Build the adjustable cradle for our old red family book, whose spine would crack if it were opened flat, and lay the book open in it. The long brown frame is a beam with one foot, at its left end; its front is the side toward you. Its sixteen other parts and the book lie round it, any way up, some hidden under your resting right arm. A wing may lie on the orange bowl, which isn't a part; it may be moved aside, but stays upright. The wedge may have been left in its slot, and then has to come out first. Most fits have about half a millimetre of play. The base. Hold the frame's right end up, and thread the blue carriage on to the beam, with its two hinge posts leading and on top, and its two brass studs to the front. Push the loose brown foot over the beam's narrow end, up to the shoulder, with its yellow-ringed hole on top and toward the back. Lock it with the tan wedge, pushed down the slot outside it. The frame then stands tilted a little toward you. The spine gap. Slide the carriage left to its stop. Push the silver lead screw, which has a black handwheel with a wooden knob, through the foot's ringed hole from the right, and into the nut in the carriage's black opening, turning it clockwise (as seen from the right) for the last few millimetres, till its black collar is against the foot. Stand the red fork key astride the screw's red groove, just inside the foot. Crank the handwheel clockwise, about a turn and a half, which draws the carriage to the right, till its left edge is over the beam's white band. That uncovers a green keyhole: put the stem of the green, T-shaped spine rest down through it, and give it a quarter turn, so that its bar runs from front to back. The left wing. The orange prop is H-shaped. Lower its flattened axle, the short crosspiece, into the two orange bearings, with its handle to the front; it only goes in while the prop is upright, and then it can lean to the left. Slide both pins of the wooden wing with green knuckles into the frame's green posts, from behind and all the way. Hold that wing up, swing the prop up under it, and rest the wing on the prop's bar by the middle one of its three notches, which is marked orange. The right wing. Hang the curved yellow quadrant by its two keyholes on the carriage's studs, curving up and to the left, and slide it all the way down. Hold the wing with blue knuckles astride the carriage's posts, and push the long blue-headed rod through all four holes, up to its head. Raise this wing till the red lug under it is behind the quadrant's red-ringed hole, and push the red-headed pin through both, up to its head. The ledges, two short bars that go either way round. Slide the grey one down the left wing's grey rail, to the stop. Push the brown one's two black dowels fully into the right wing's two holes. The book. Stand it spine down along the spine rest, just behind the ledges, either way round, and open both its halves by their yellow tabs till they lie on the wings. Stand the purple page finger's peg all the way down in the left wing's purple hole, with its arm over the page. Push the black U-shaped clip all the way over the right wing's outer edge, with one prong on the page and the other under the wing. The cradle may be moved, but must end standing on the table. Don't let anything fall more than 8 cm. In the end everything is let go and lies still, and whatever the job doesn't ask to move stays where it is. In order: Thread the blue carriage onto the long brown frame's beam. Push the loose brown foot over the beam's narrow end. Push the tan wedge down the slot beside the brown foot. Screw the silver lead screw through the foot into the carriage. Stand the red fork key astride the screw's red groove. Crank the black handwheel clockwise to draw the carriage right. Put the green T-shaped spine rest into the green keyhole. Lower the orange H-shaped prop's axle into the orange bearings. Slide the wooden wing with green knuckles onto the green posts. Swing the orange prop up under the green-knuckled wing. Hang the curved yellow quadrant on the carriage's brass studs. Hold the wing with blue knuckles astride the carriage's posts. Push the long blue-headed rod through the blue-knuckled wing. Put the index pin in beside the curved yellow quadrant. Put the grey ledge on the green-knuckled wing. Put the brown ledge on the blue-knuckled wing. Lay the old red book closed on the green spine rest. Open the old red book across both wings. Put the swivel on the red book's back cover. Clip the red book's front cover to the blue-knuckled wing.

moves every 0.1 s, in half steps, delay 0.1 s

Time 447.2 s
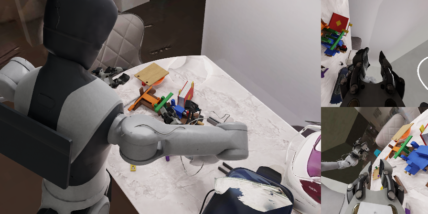C546 R502804543450494586553577536023e554742448 L466786580590494543481405526026e334768536

L487506485532520502500
L487506485532520504500
L489504487528520505500
L489504489524516503500
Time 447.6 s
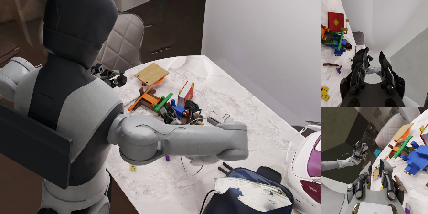C546 R502804543450494586553577536023e554742448 L464787576596487526485401505026e332765538

L492504492520512501500e500500498
L493504490520514503500
L491502490520514503500
L492500492520514503500
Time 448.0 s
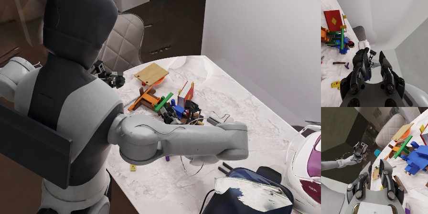C546 R502804543450494586553577536023e554742448 L462787574598485513486401491026e332764539

L496500498512508501500
hold
hold
hold
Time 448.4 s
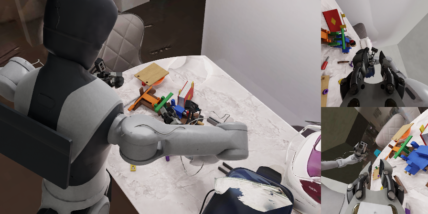C546 R502804543450494586553577536023e554742448 L461787573599486507487402485026e332763540

hold
L495500490512510501500
L489502485526520503500
L487504487530522504500
L487504489530522506500
L487504487530522506500
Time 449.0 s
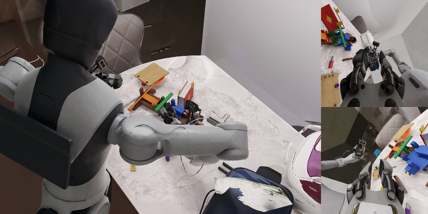C546 R502804543450494586553577536023e554742448 L459788570599488490485406469026e333762542

L487504489530522506500
L489504487530524506500
L489504489530524506500
L487504489530522508500e508502508
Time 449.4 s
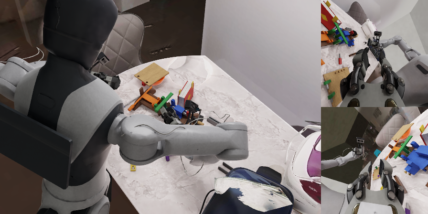C546 R502804543450494586553577536023e554742448 L457789566596497471482414452026e334760545

L487504487530522508500e508504506
L489502489528522507500
L489504489528524509500
L489504489528524509500
